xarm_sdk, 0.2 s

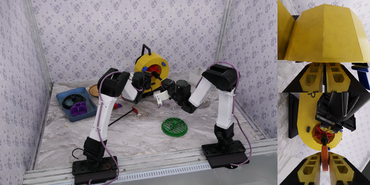R 381 -97 180, 97 26 -1, -10 39 91, 13. L 481 -34 173, 87 -50 -2, 2 -1 100, 4. Camera -735 226 941, 80 -13 -58, -16 -99 0
right.set_servo_cartesian([380.6, -96.5, 180.3, 90.4, 24.0, 105.3])
right.set_gripper_position(116)
left.set_servo_cartesian([481.4, -33.6, 173.0, 91.0, 0.1, 60.2])
left.set_gripper_position(35)

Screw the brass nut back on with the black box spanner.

right.set_servo_cartesian([381.0, -96.3, 176.8, 90.8, 23.7, 105.2])
right.set_gripper_position(0)
left.set_servo_cartesian([479.6, -32.4, 171.9, 91.0, 0.6, 60.7])
left.set_gripper_position(0)
